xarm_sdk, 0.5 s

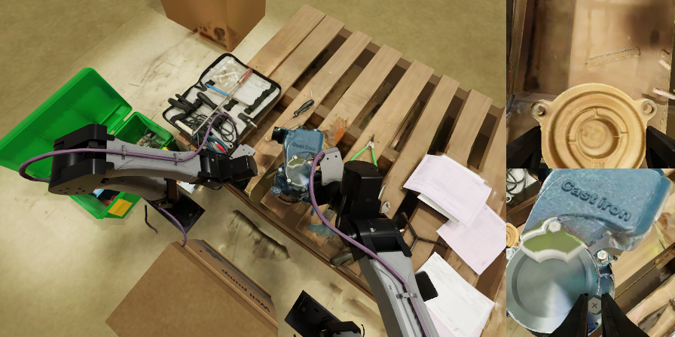R 297 -23 200, 42 55 -72, 80 -60 0, 9. L 217 190 43, 45 4 -89, 8 -100 -1, 69. Camera 56 5 768, 26 20 -95, 61 -79 0
right.set_servo_cartesian([297.4, -22.6, 199.8, 179.9, -43.9, 53.2])
right.set_gripper_position(81)
left.set_servo_cartesian([217.2, 189.9, 43.4, -179.6, -27.0, 4.2])
left.set_gripper_position(658)

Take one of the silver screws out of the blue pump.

right.set_servo_cartesian([302.0, -19.8, 235.7, 179.9, -44.1, 53.1])
right.set_gripper_position(0)
left.set_servo_cartesian([217.7, 190.1, 47.0, -179.4, -27.1, -14.3])
left.set_gripper_position(561)
